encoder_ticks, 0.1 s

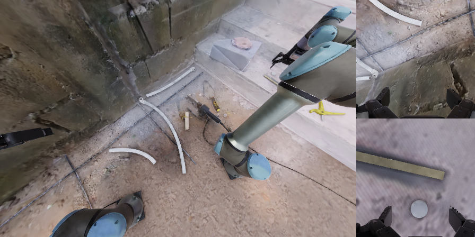R joints 32 -58 66 -99 -90 2, 483 -890 217, 0 1 -100, 87 50 0, 86. L joints 71 -127 111 -103 -82 -15, 373 403 441, 50 -1 -87, 2 100 0, 87. Camera 150 0 753, 37 -13 -92, -34 -94 0
2406,1390,2801,927,1019,2071,86,2859,602,3311,872,1114,1881,87

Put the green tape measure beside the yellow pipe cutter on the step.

2406,1385,2779,952,1019,2071,87,2859,602,3311,872,1114,1881,87
